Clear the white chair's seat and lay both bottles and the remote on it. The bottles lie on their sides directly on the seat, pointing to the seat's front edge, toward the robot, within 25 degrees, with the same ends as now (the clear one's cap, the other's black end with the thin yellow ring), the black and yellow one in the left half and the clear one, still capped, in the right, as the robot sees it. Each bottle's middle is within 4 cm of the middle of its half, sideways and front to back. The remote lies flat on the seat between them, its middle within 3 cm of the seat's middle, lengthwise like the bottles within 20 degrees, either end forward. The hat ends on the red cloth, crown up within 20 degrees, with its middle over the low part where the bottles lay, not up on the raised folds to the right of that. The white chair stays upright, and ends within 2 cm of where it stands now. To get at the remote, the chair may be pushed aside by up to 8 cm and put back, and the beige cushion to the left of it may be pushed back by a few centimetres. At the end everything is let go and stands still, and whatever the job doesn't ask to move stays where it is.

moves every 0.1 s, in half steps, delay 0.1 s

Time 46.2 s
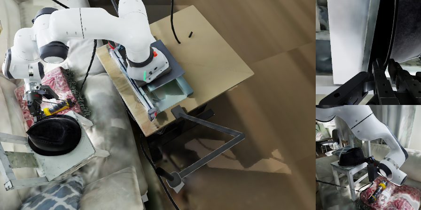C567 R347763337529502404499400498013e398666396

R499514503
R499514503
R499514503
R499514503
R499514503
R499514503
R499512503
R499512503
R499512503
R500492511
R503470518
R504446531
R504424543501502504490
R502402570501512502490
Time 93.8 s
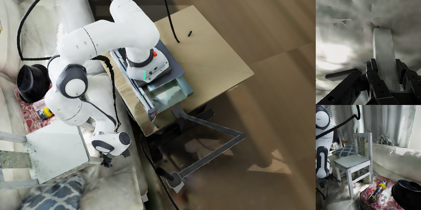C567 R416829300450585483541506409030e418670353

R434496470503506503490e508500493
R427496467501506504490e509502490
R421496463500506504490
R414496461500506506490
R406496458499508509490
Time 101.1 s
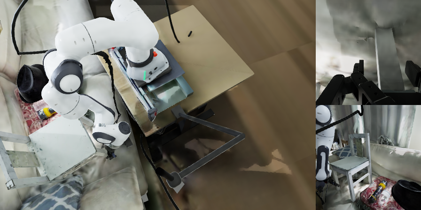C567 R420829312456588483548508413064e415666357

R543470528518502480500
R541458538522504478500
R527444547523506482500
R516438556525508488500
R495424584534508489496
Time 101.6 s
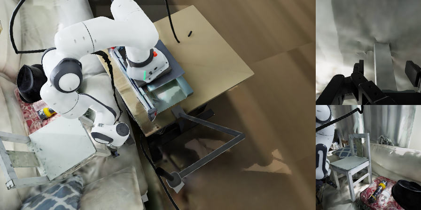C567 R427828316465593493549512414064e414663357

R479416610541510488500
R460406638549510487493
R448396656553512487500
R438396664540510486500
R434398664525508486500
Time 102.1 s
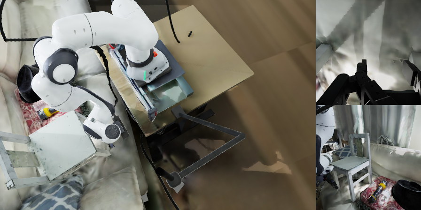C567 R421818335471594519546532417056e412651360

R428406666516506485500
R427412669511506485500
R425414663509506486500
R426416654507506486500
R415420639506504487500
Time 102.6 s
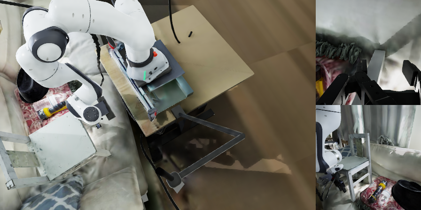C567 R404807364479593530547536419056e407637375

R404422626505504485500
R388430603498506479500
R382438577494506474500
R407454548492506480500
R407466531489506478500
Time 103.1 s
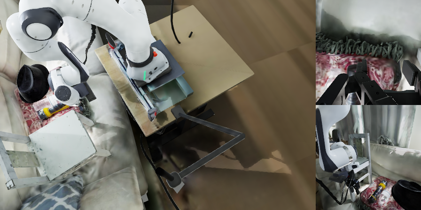C567 R382796385490595531549532419056e406628392

R438478516491504482500
R419480513489504478500
R441484508491504482500
R418496505485506484500
R403508500477506485500
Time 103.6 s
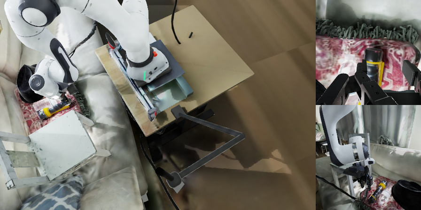C567 R365792388499597524551521417056e404627404

R404524486469506493500
R412538479463506500500
R441542476468506502500
R460540471470506501500
R481528473480506499500
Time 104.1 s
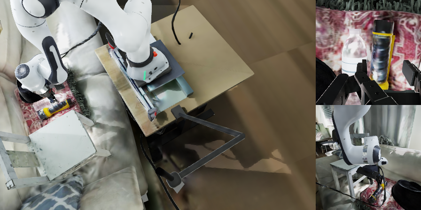C567 R348794387500600507551506414056e402635418

R491516478487506499500
R498506484492504497500
R502500488495504498500
R503498492497504497500
R505498496497504497500
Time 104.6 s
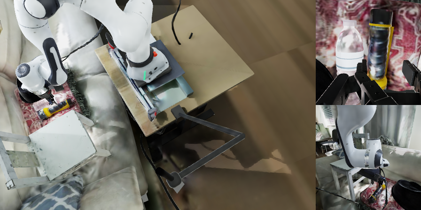C567 R345797384499600502550502414056e401640421

R506498498
R506500500
R506500500
R506500500
R506500500
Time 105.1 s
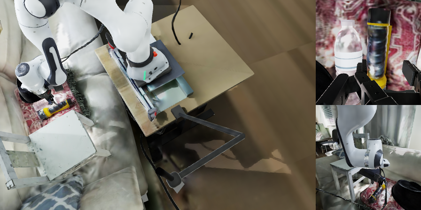C567 R345797384499600500549500413056e401640422

R504498500
R504498500
R503498501
R503498503
R503498503
R501498504
R501498504
R501498504
R501498504
R501498504
R499498503
R499498503
R499496503
R499496503
R499496503
R497520499
R497542497
R494566496
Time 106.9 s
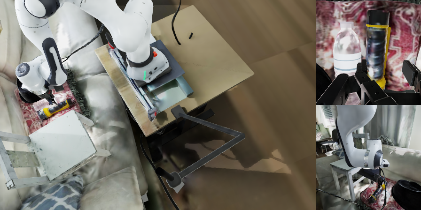C567 R346797384500600500549500413056e401641422

R491588493500502500500
R486596493
R484596491
R482590492
R480584493
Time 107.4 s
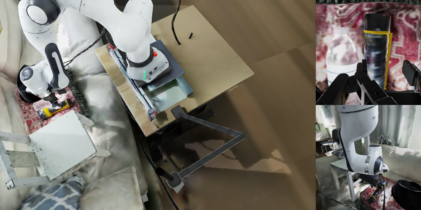C567 R348807384503600500548499412056e400649421

R481578495500498506500
R481574497500498506500
R481558497500496506500
R483544496500496506500
R486534493500496506500
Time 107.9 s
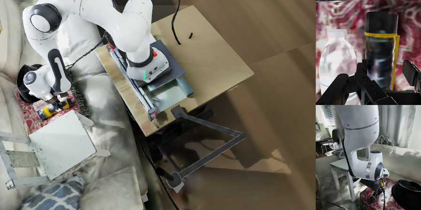C567 R347816384503600500547499412056e399658420

R488528492500496506500
R489524494500496506460
R491524493500496506460
R493522492500498504460
R499520486497500503460
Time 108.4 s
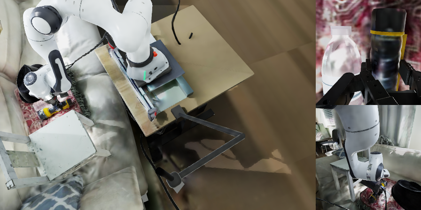C567 R345818385502600501549501413045e398659420

R499518486497502503460
R499518486497502503460
R499518487
R499516487
R499516487
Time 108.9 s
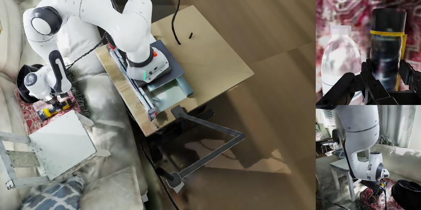C567 R345818385501600502549501413044e398659419

R499516487
R499516487
R499516487
R499516487
R499516487
R499516487
R499516487
R499516487
R499516487
R499494487
R499472487
R500438485
R502404484
R510370477496500501490
R516342474501498502490
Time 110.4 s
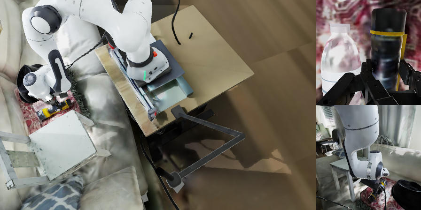C567 R345815383500600501549501413044e399656419

R531320470506494500490
R551310467514492497490
R566304461518490497490
R572302460520490496490
R576302463521490498490
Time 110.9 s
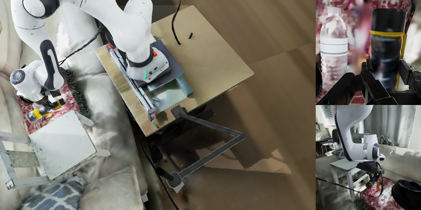C567 R346789371499600502553502416044e402636418

R575304468521492498490
R583314465520492496490
R585322460522492496490
R597350442520492496490
R604376426518494497490
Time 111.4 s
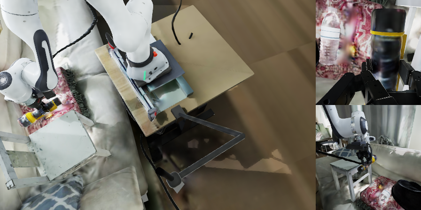C567 R355760357498599510560509420044e412614412

R611418411516496498490
R613448399514498499490
R612472391514498499490
R606482387513500499490e519490417
R600486385513500499490e512500418
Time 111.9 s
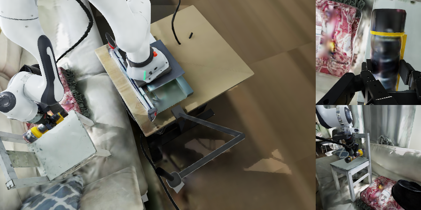C567 R374749334498599516564514425044e418606401

R594490379513500499490
R580492386510502498490
R571494392510502498490
R557500415507504497490
R544504433507504497490
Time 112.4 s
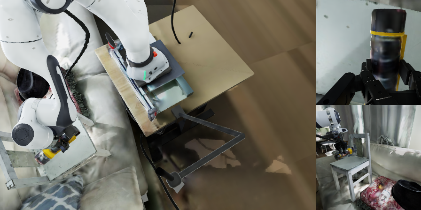C567 R391750310496598521567518428044e419609386

R530524462507506495490
R517540484505506496490
R507546501506506498490
R497544510504504499490
R492526507
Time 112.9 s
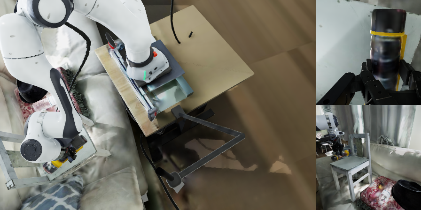C567 R398757303499597523567518428044e417615378

R490508502
R488494498
R490488497
R493486499
R496488501
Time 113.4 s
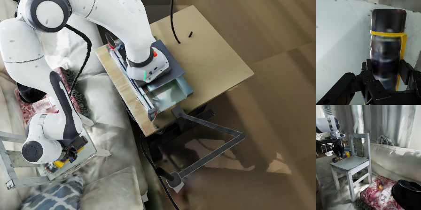C567 R397760303499597523566518427044e415618378

R498490505
R499492507
R500492506
R503494507
R506498509
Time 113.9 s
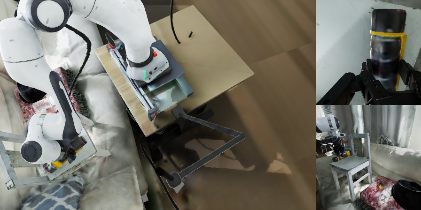C567 R396759303498597523566518427044e416618378

R505500507
R504500505
hold
hold
hold
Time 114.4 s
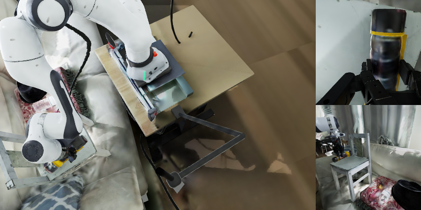C567 R397759304498597523566519427044e416617378

hold
R501514502
R501524502
R501534504
R504542499
R504536494
R507530491
R506522487499500498516
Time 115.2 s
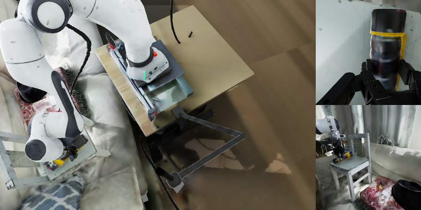C567 R397762306497597524566520427044e416618377

R504518488497500499516
R501516487497500499516
R502516488499500498511
R503516490
R501516493
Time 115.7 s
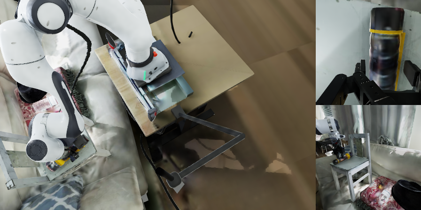C567 R397762305497597524566520427060e415618377

R500514496
R499512498
R500506500
hold
hold
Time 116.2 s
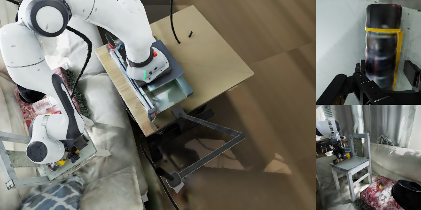C567 R397765304498597523566519427060e414621376

R499494503
R499494503
R499494503
R499496503
R500496504
R500496504
R500496504
R500496504
R499496503
R499496503
R501496502
R500496500
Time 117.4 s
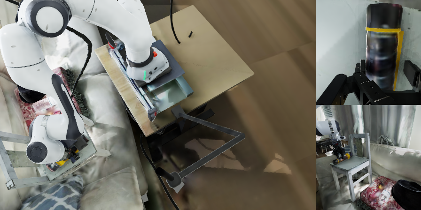C567 R397765304498597524566519427060e414621376

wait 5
R503478501
R503456501
R500422506
R500396515
R484402547497502497500
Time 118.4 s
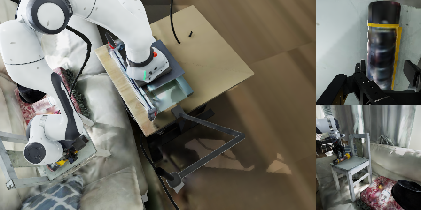C567 R396759303496597524566520427060e416617377

R468416575496504500500
R446446614496506501506
R434470636494506500506
R428484643489508500509
R424490644486506501500
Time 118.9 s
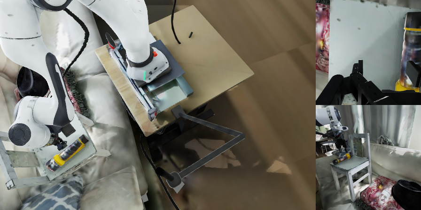C567 R386746318494597525563523425066e421606389

R421492641485506506507
R418490640486504508500
R417494637487504510507
R416496635487504510500
R416518630487504510505
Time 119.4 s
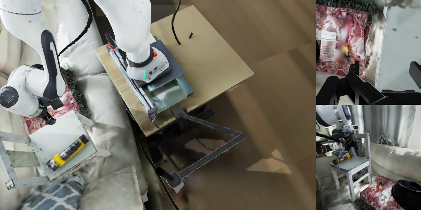C567 R369745347493598521557521421076e423600403

R418540625487502510500e480522568
R427578609486502508500e454550563
R437610590485502506500
R442640570484502504500
R441658558483504505500
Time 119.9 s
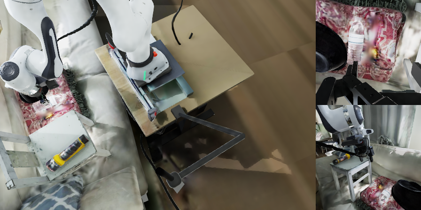C567 R354753373487597519554523419080e421604413

R438668550483506505500
R438672549483506505500
R439666546484506504500
R440660543485506506500
R446642532487504505500
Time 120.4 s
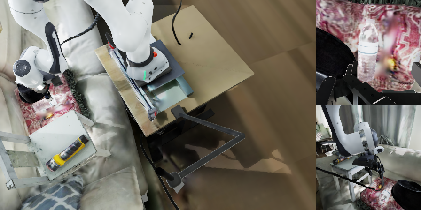C567 R345778389485598516551521416080e408622420

R452626526487504505500
R463598510487502505500
R471576503489502504500
R482554492491502504500
R489536487491502504500
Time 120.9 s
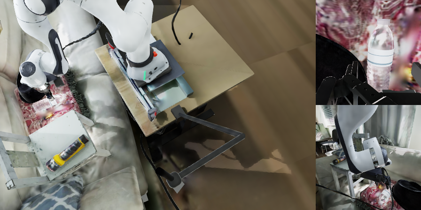C567 R338794396484598514548520415080e402638423

R496526484491500504500
R500522485490500502500
R503522486492500501500
R504522488492500501500
R504522490494500500500
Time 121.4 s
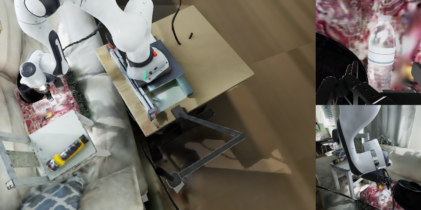C567 R337796396483598513548519414080e402640423

R503516492
R500510496
R497502497
R496496500
R498494501
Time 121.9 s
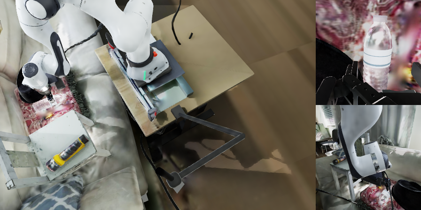C567 R338799394483598510548517414080e401643423

R501496502
R503496501
R503496501
R503496501
R503496501
R503496501
R503496501
R503496501
R503496501
R503496501
R503496501
R503496501
R503496501
R503498501
R504498500
hold
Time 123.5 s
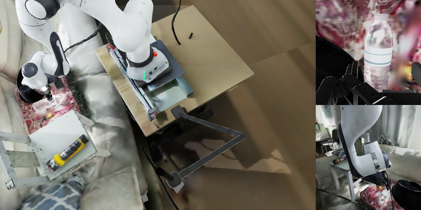C567 R337798394482598510548517414080e401642423

hold
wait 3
R495524504
R491546504
R487570505
R480590504
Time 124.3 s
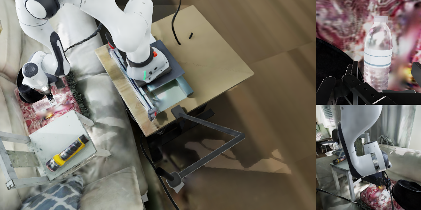C567 R338799395483598510548517414080e401643423

R477596501
R474594500
R472588500
R472582500
R473576502
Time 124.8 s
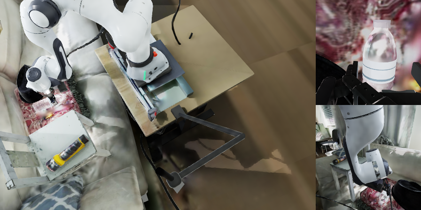C567 R337810396484598511547517413080e399653422

R475572501
R477558501
R480544499
R484534498
R486526497
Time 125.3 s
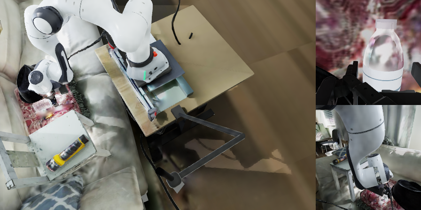C567 R335817397484598511546518413080e399661422

R488522496498496501460
R490522497498496501460
R494520496498498501460
R496518495498498501460
R499510496498500501460
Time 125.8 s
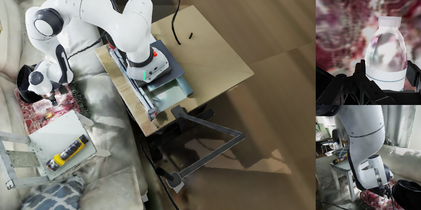C567 R334819397483598511548518414059e399663422

R499508496498500501460
R499508496498500501460
R499508496498500501460
R499508496
R499508496
R499508496
R499508496
R499508496
R499508496
R499508496
R499508496
R499508496
R499508496
R499508496
R499510496
R503488490
R507468484
R512434476
R521404466
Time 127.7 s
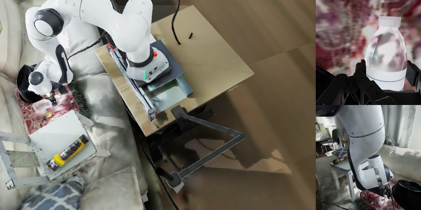C567 R333819396483598511548518414059e399662422

R532372455499498496490
R540346450500498494490
R555324444503496490490
R571310441505494485490
R586304444508492482490
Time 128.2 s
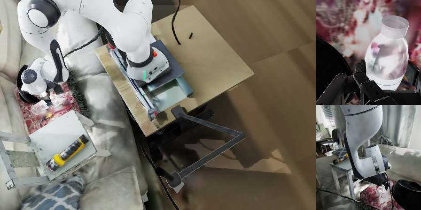C567 R334802387483598508550516415059e400648421

R597306457511490478490
R603312468511490478490
R605316471513490480490
R606324469513490480490
R606330464513490480490
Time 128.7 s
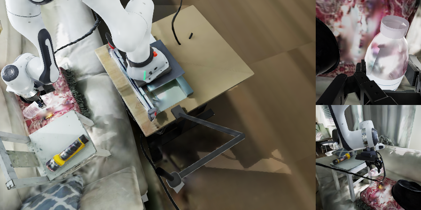C567 R342771372491599508557512418058e407624420

R610352446513490480490
R612376430514488481490
R615416409513490484490
R611448395513490484490
R602474395512492487490
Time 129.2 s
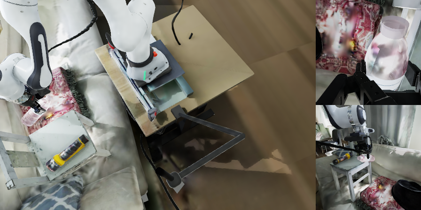C567 R356749353499599510564508423058e416609415

R593486398513496489490
R573496417511500489490
R557504432509502490490e484520461
R540528460508504493490
R530548484506504493490
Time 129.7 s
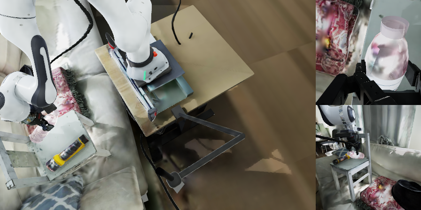C567 R370748333504599514569507428058e416609404

R520556503507504495490
R510556515507504497490
R505540517506504500490
R504526516507504501490
R503514512505504502490
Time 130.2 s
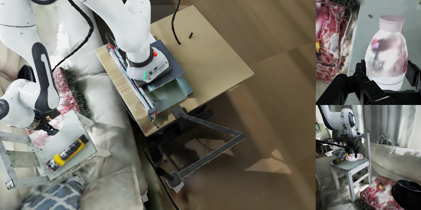C567 R373755331507599514568505427059e412614402

R504508511505502502490
R504506511505502502490
R505504513505502502490
R505504513505502502490
R505504513
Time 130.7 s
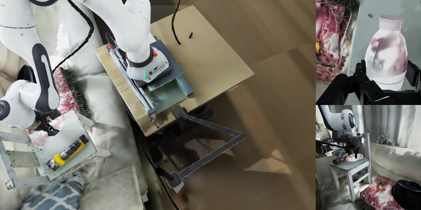C567 R372756331507599514568506427059e411615402

R505502513
R504500511
R504498509
R503498507
R505496507
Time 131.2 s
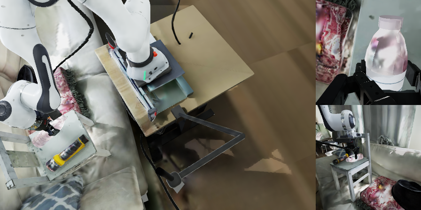C567 R373757331507599516567507426059e411615402

R504496505
R504496505
R501496504
R501496504
R501496502
R501496502
R501502502498500505490
R500506500495500509490
R499512498490500513490
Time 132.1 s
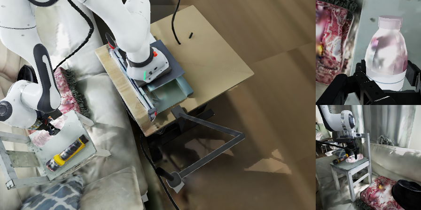C567 R373757333506598517567508426059e411615402

R498516494487500516490
R495518493485502517490
R494516491486502514490
R494510490489502511490
R491504488490500508490
